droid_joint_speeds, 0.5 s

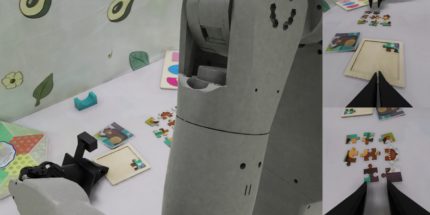R joints 6 -23 9 97 20 -13 78, 431 -133 27, 1 73 -69, 99 -10 -8, 35. L joints -16 25 1 -94 -3 -8 77, 382 206 17, 12 -89 -45, -99 -12 -1, 3. Camera -329 611 823, 61 -51 -61, -64 -77 0

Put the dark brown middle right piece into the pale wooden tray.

[0.02, 0.01, 0.02, 0.01, 0.01, 0.00, -0.02, 0.60, 0.00, 0.00, 0.00, 0.00, 0.00, 0.00, 0.00, 0.96]
